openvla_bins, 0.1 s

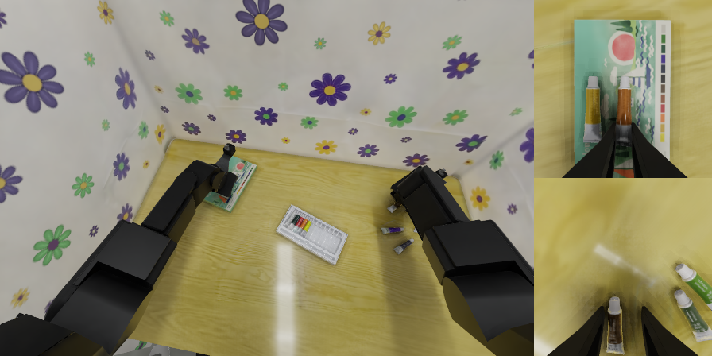R 419 80 730, 19 41 89, 52 73 -45, 35. L -125 18 740, 17 15 97, 91 36 -21, 14. Base. Camera 678, 1 -51 -86

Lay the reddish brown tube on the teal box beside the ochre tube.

127 128 128 128 127 128 93 128 128 128 129 128 129 0 128 128 128
